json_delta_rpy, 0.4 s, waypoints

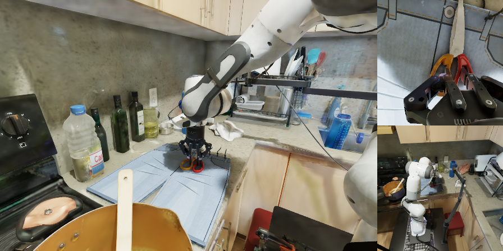R 510 -214 30, -1 1 -100, -96 -27 0, 26. Camera 201 372 432, 47 -81 -34, -86 -51 1

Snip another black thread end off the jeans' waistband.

{"arm": {"position": {"x": -47.0, "y": 43.6, "z": 4.8}, "rotation": {"roll": -0.3, "pitch": -0.4, "yaw": -0.9}, "grip": 0.00}}
